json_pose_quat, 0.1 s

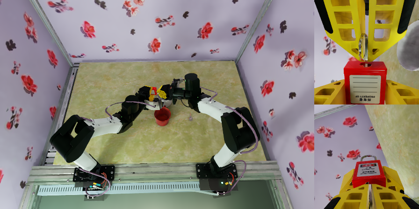R 358 -27 190, 29 92 -26, -36 -14 -92, 3. L 364 16 182, 83 -53 -16, -28 -16 -94, 38. Camera -162 -8 947, 51 -1 -86, -2 -100 0
{"right": {"position": [0.358, -0.027, 0.190], "rotation": [0.610, -0.755, 0.240, -0.001], "gripper": 0.003}, "left": {"position": [0.364, 0.016, 0.182], "rotation": [0.225, -0.460, 0.607, -0.607], "gripper": 0.038}}

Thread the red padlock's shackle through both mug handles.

{"right": {"gripper": 0.000}, "left": {"position": [0.367, 0.018, 0.181], "rotation": [0.227, -0.462, 0.607, -0.605], "gripper": 0.070}}
